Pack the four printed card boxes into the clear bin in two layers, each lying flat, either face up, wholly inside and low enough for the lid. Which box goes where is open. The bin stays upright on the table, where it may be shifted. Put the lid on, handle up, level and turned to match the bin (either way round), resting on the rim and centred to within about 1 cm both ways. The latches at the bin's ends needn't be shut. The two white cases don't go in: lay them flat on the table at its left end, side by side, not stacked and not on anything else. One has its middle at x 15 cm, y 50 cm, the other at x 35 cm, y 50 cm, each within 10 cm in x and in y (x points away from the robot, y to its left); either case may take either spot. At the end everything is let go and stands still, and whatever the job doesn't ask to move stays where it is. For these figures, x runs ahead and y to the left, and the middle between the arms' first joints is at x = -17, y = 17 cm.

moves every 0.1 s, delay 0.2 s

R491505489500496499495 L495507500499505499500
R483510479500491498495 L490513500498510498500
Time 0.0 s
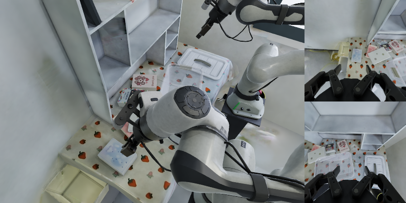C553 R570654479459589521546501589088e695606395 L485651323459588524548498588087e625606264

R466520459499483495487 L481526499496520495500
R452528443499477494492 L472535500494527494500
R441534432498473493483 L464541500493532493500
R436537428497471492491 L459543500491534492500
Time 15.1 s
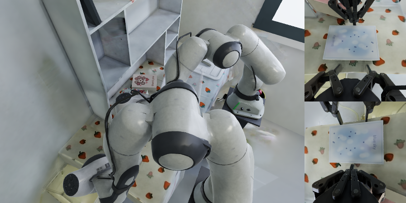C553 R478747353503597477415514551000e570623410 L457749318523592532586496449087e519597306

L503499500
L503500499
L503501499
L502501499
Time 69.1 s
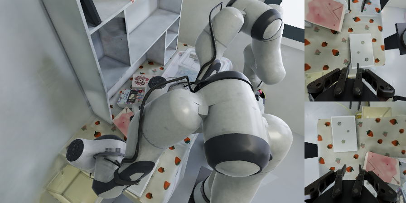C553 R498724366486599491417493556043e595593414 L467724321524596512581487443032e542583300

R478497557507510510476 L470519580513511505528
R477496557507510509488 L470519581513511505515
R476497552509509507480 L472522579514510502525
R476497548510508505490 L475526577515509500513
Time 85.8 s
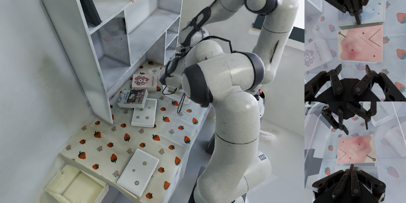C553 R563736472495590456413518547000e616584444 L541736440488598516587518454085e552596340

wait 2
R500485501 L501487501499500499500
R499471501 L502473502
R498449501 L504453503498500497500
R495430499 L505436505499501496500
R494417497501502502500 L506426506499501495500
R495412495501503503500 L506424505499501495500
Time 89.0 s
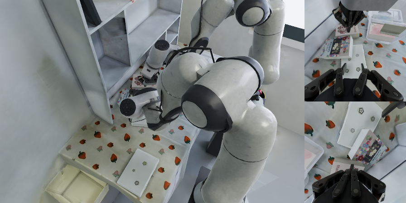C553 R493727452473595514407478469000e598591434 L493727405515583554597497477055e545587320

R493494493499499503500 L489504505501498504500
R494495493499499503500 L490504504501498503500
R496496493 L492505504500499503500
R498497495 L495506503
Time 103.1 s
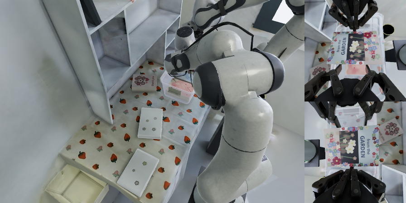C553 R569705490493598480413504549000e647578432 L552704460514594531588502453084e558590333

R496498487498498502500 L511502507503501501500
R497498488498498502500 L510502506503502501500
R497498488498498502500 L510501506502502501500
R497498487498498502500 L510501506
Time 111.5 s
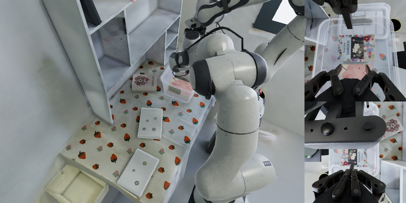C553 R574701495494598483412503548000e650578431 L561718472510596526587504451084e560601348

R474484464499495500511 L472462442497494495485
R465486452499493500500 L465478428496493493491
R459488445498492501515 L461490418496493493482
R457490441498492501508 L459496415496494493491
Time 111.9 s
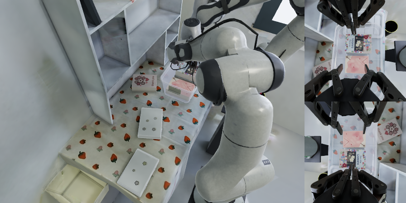C553 R568699491495599484411503545009e650578430 L553700461509597523590503456074e561591335

R455492441497492502515 L459496415497494493480
R453493442497492503508 L460494416497494493490
R449494444497493503515 L461493417498494493481
R446496446497493502508 L462492419498494493490
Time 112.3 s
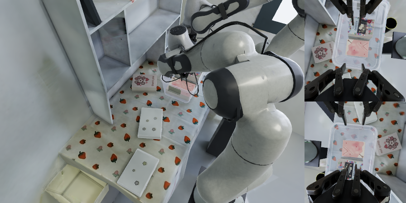C553 R556698474498599485407503536025e648578430 L539699436512598517593495465054e561583320

R443498447497493501515 L462492421499494492481
R440501448497493501508 L462492422499494492490
R437504448496493500517 L462492423500494492481
R436506448496492500509 L461492425500494493490
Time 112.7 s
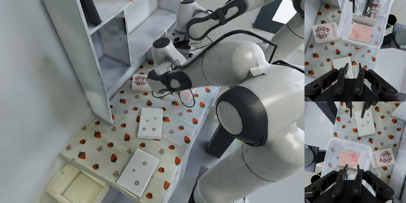C553 R543696458497599486404501527041e645578429 L525699410517598512596487474035e564579306

R434506447496492500516 L462493426500494493480
R432507446496492500508 L461493426500494493489
R434516448496493499514 L461503430500495494482
R436525450496494499507 L461513434500496495492
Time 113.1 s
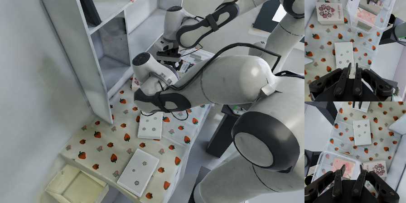C553 R526697443497599486402500518058e633578429 L513698384523597510596478484014e566578295

R449543462496496499508 L470533453501498497491
R462558473496498499500 L479548471501500498500
R476567485496500499500 L486560490
R485570492496501499500 L487569503
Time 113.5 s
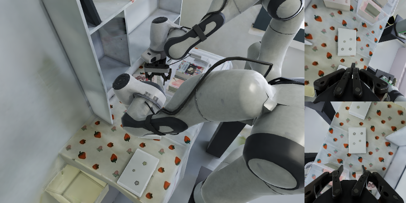C553 R511703429498599486400499510069e618581429 L504703364529595510596471492001e565578291

R490568495496500499500 L488573511502502501500
R492566495496500499500 L488574513502502501500
R493560495496500500500 L488568514502502502500
R494555496496500500500 L488562514502502502500
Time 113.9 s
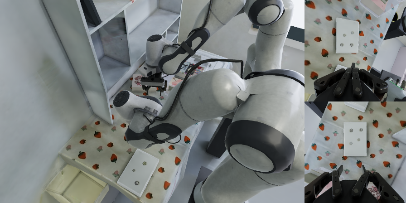C553 R508724427499599486401500510070e603587429 L503720360530595510595471493000e558579299

R494537497496500500500 L488542513502502502500
R493521498496500500500 L487525513503502502500
R492507499496500500500 L486511515503502502500
R492500499496500501500 L485503516504502502500
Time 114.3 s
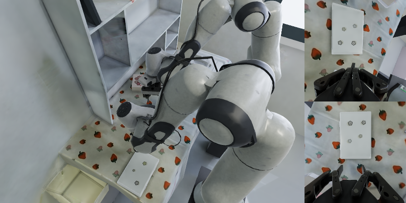C553 R508739426500599486400501510070e594593429 L504737360531595508595470493000e549582311

R494498499496500501500 L486501516504502502500
R496500499496500500500 L487502514504502502500
R497500500497500500500 L489503511503502502500
R498501500 L492505507
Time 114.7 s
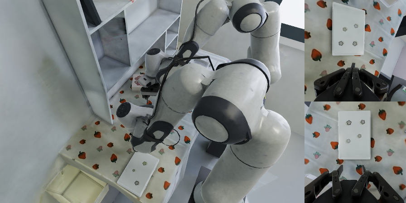C553 R507740426499599484400500510070e593594429 L503737361530595509595471492000e548583313

R500502499 L496506503
R501503498 L498504500
R501502498 L499502499
hold
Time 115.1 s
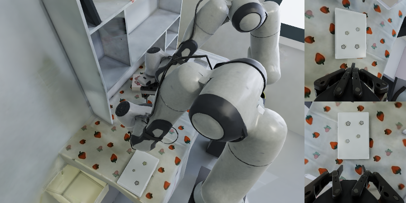C553 R506740426498598483400500510070e593594430 L501738364529595510596472490000e547584314

L500497499
L500497499
L501497499
L501497500
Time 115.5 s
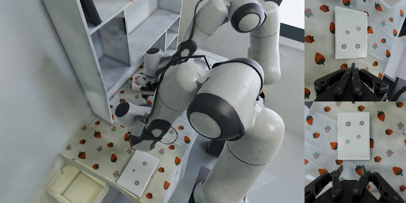C553 R506740426499598482400501510070e592595430 L500739364529595510596472490000e546584315

L502497500
L502497500
L502497500
L501497499
L501497499
L501498499
L502498499
L502499498
L503500498
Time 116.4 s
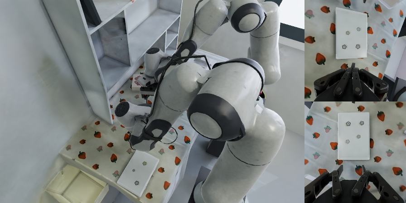C553 R506740426499598482400501510070e592595430 L500738364528595511596473490000e546584315

L503500498
L503500498
L502500498
hold
hold
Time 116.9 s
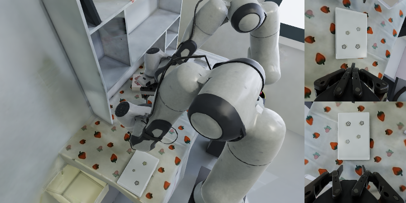C553 R506740426499598482400501510070e592595430 L500738364529595511596472490000e546584314

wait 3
R500508499 L500509500
R500517498 L500518501
R499526497 L499527502
R498535495 L497536504
R495532491 L496535508
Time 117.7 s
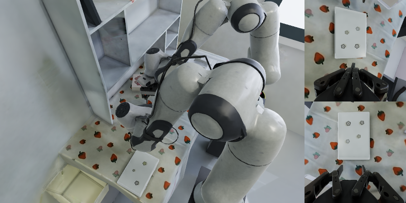C553 R507741426500598482400501510070e591595430 L501739363529595511595472491000e546584315

R493526486 L495531512
R490517482 L494523517
R489509480 L492516522
R489505483 L491512520
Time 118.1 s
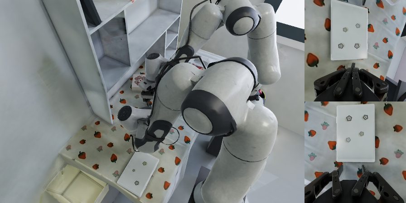C553 R508748424501598482400503509070e588598430 L503745364530595511595471491000e544586318

R490503486 L491511517
R492504489 L492510515
R492504489 L492510515
R492504489 L492510515
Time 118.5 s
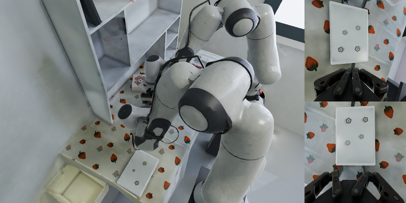C553 R507749422501598483400502509070e587599429 L503746366530595511595471490000e543587320

R492504489 L492510515
R492504489 L492510515
R493504489 L493510514
R494504489 L494509514
R495504489 L494508514
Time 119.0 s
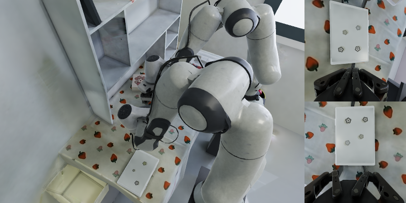C553 R507749422500599483400501509070e587599429 L502746366530595511595471490000e542588320

R495504489 L495507514
R496504489 L495507514
R496504489 L495507514
R496504489 L495507514
R496504489 L495507514
R496503489 L495507514
R496503489 L495507514
R496503489 L495507514
R496503489 L495507514
R495501484 L496506520
R495499478 L496505525
R494492478499502500500 L494499525
R493485479499504500500 L492492525
R485485479500510501500 L478491528501506503500
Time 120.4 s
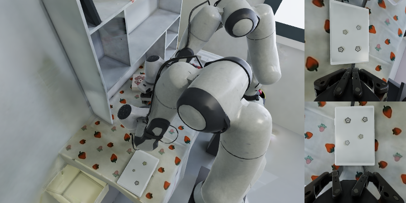C553 R506749422499599483400501509070e587599429 L502747366530595510595471490000e542588321

R478485480500515502500 L466492530501512504500
R472486480500519503500 L455494533501517505500
R467487480501522504500 L450497534502520504500
R463489476501522505500 L448501533502522504500
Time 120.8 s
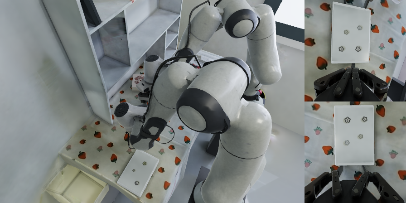C553 R504747422498599484402501519070e587599428 L494745367526596509596476486000e541589321

R459491473501521506500 L449504530502522503500
R456493461501516505500 L457506516501519502500
R454494450500512504500 L464507504501515500500
R454494440500507503500 L473507491500511499500
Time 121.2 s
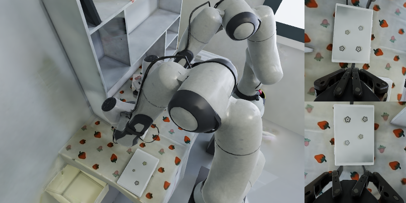C553 R497745421492599488408497539070e586600425 L476743369520598507593484468000e536592323

R455493435500504502500 L480505484500509498500
R457492434 L486503482500507498500
R457491436500501501500 L489502482501507497500
R457491437 L490501483501506497500
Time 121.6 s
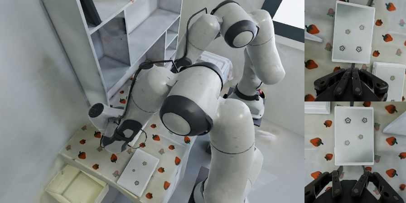C553 R488745408489599489412496548070e583603419 L463744359517598505591487460000e530595322

R457491437500501501500 L490502484501506497500
R456491437 L490503484501506497500
R456491437 L490503485501506496500
R458492441 L492504488501506496500
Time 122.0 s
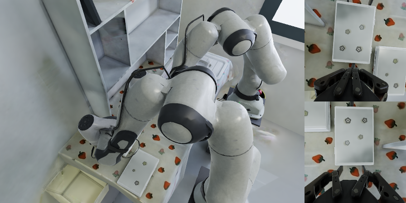C553 R481744394491599489414497550070e580608413 L454744345515599505590489458000e527595318

R460493445 L494504491501505495500
R463493451500498502500 L497505496501505495500
R465494456500498502500 L499505499501504495500
R467494459500498502500 L500504501501504495500
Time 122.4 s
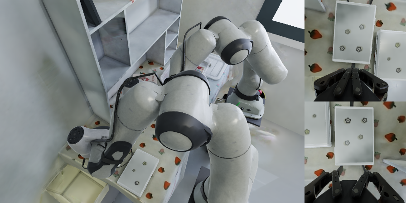C553 R474744381492599489414498551070e577614407 L447743332514599506590490457000e524596315

R468494460500498503500 L501504501501504494500
R469495461500498503500 L501504500501504494500
R470495461500498503500 L501504499501504494500
R474498469500497503500 L504507505500504494500
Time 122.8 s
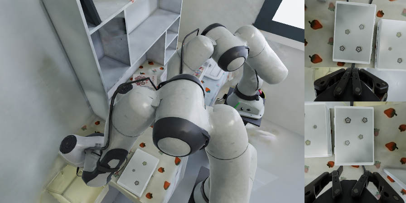C553 R470744373493599489414500551070e574619404 L442743324513599506589490456000e521597312

R478501478500497503500 L507509512500504494500
R482504486500497504500 L509511518501504494500e492507502
R486505491500498504500 L511512521501504495500e492507503
R487504492500498504500 L511512521501504495500
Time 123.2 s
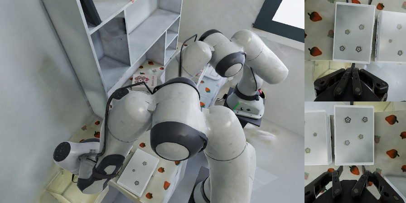C553 R467745367494599489414500551070e572624402 L439744318514599505589490456000e519598311

R487503493499498504500 L510512519501503495500
R486503494499498504500 L508513518501503496500
R487505495499498504500 L508514517501503496500
R488504495499497504500 L507513517501503496500
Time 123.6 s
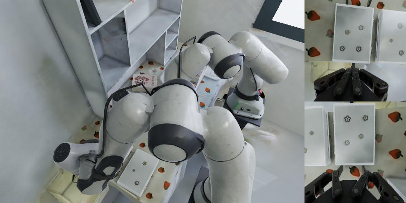C553 R467748367494599490414500551070e572626402 L440745318515599505589489456000e518599311

R488503494499496505500 L507511517501503496500
R491505499499496504500 L504510512501503496500
R494507504500496504500 L502510508501503496500
R498506510500496504500 L500510503501503496500
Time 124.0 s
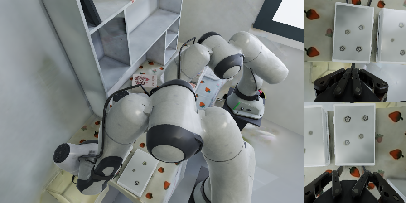C553 R467749367494599490414500551070e571626402 L439746318515599505589489456000e517600310

R502505517500496503500 L498510497501503496500
R502503517500496502500 L498510498500503496500
R502500518500496501500 L499509499500503497500
R501498519501497501500 L499509499500502498500
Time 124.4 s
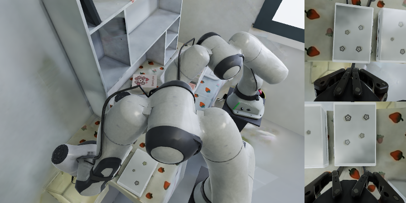C553 R467751366491599489413498550070e571626401 L439746317516599506589488455000e516600310

R501498519501497501500 L499509499500502498500
R501498519501497501500 L500509499500502498500
R502498519501497501500 L500509499500502498500
R503498518 L500508499
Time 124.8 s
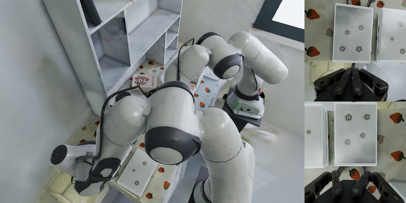C553 R466751366491599488413498549070e571626402 L438747317517598506588488455000e516600310

R504498516 L499507499
R505498512 L498504499
R505498510
R505498508 L499498499
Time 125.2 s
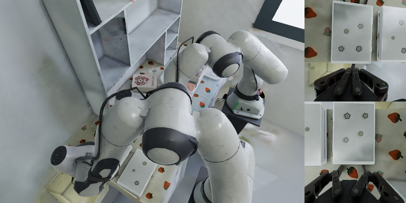C553 R466751368490599487412497548070e571626404 L439749317518598506587486453000e515602310

R503498506 L500497499
R502498503 L501497500
L502498500
R499498499 L502498500
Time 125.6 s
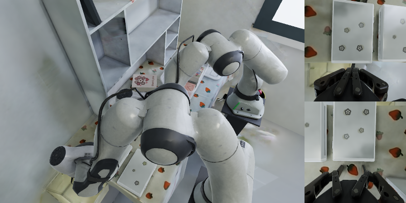C553 R467751371491599489412497547070e571625404 L438749317519598506587486453000e514603310

R498499498 L502498500
R498499499 L502498500
R498500499 L502498500
R498500499 L502498500
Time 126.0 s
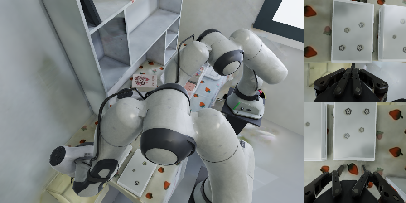C553 R467751371491599489412497547070e571624404 L438749317518598506587486453000e514603310

L502498500
L502498500
L502498500
L502498500
L503498500
L503499500
L503500499
L502500499
hold
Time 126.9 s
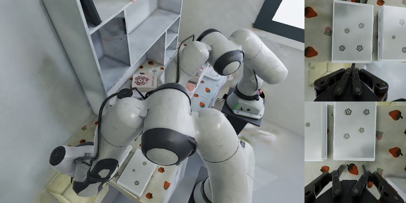C553 R467750371490599489412497547070e571624404 L438749317518598506587486453000e514602310

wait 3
R500488501 L499488500
R501475501 L499474500
R510454510 L508453508
R521435520 L518436515
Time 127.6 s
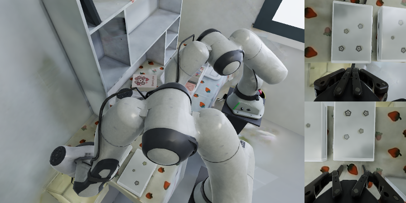C553 R467749370490599489412496547070e572623405 L438748317518598506587487453000e515601310

R535423531 L530424524
R548417539 L538419531
R557419546501501497500 L544422536
R563424549501502497500 L546426537497498500500
